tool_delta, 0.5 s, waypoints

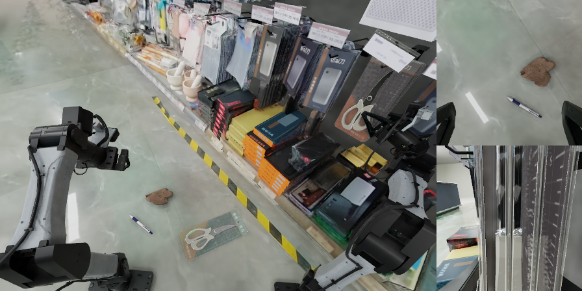R 495 364 507, -49 -18 85, 86 8 51, 45. L -339 521 414, 2 90 44, 100 0 -5, 98. Camera 821, 2 72 70, 100 -3 0

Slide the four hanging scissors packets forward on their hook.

R509457502504500493496 L500500500
